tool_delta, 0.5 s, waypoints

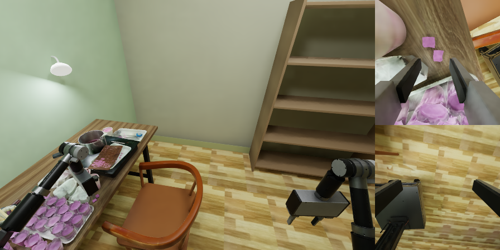R 431 632 323, 0 100 1, 100 0 -4, 82. L -462 702 486, 1 100 2, 78 1 -62, 32. Base. Camera 750, 0 53 85, 100 0 0

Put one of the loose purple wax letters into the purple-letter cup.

R500500500 L498503538499499501499 B500500500
